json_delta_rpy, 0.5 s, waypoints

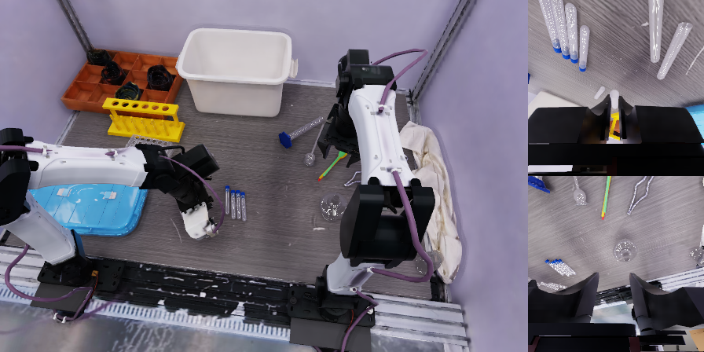R 293 -283 206, 25 -9 -96, -33 -94 0, 51. L 239 62 62, 24 -16 -96, -50 83 -26, 11. Camera -171 -168 828, 53 7 -85, 13 -99 0

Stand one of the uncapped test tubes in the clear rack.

{"right": {"position": {"x": -0.1, "y": -0.1, "z": 0.0}, "grip": 0.58}, "left": {"position": {"x": 23.8, "y": 68.4, "z": 26.5}, "rotation": {"roll": -24.0, "pitch": 13.3, "yaw": 25.5}, "grip": 0.00}}
